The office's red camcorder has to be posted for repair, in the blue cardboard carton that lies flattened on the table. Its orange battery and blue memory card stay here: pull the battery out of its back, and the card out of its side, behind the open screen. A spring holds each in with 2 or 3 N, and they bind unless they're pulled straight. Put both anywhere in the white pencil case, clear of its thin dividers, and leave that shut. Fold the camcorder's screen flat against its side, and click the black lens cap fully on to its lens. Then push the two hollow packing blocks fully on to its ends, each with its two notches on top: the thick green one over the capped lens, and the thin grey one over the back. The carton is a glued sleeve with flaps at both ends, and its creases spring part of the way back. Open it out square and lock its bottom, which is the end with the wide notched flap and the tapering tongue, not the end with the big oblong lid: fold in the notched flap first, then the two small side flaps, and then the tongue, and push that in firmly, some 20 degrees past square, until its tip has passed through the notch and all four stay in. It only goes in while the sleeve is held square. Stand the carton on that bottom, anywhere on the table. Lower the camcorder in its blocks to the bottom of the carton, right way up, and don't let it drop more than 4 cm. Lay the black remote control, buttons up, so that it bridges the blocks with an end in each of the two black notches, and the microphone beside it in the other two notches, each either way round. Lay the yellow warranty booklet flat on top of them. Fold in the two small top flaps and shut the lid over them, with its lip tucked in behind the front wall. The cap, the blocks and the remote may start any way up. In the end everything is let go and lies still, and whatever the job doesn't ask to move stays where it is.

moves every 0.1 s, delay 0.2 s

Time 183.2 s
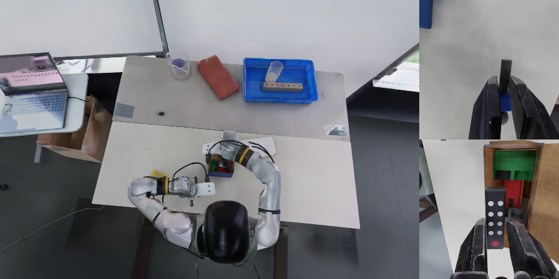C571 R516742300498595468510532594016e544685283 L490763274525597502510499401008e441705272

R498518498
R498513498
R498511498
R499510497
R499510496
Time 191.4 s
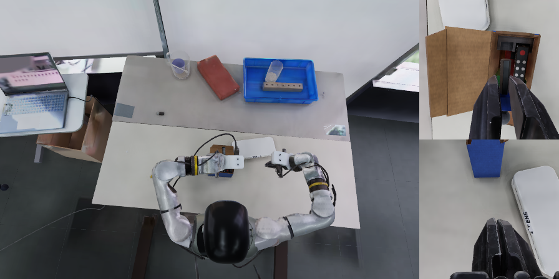C571 R558741300434575506510501600000e587693253 L517737302528594520501520402008e467684284

hold
L501513501500502501493
L503523502500504501493
L502523502499503501493
L501521502500502501493
L501520502500502501493
L502521501
L501515502
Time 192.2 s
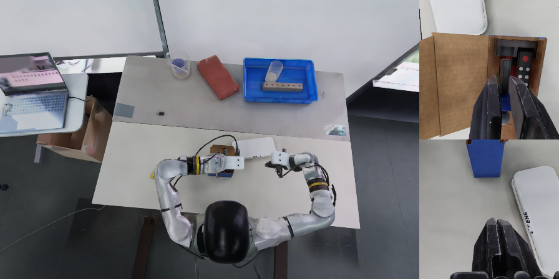C571 R558741300434575506510501600000e587693253 L518745302528594518497520402008e468687286

L501513501
L501511501
L501512500
L501511501
L501511501
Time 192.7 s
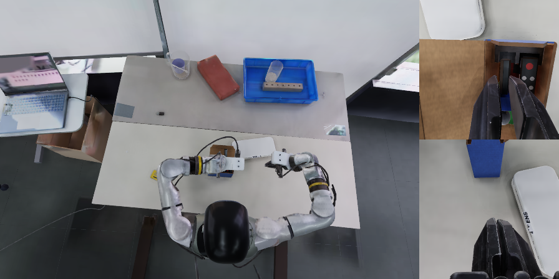C571 R558741300434575506510501600000e587693253 L519750303528594519496521402008e469691286

L501511501
L500508500
L499505499
L499503498
L499503498
